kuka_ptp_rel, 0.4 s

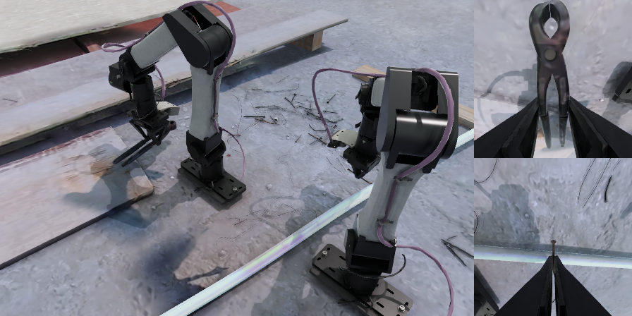R joints 34 87 56 -53 0 -54, 225 -75 84, 10 6 -99, 99 -3 9, 2. L joints 100 83 47 -54 0 92, -37 440 58, 1 -1 -100, 15 -99 1, 39. Camera -478 -351 713, 54 54 -64, 71 -71 0

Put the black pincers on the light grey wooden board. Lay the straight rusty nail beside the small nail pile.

R: PTP_REL {A1 -11.78, A2 -7.60, A3 -6.14, A4 -0.18, A5 -0.10, A6 -5.82}
R: GRIP(0.0)
L: PTP_REL {A1 9.71, A2 5.23, A3 4.78, A4 0.22, A5 -0.06, A6 -2.64}
L: GRIP(0.0)
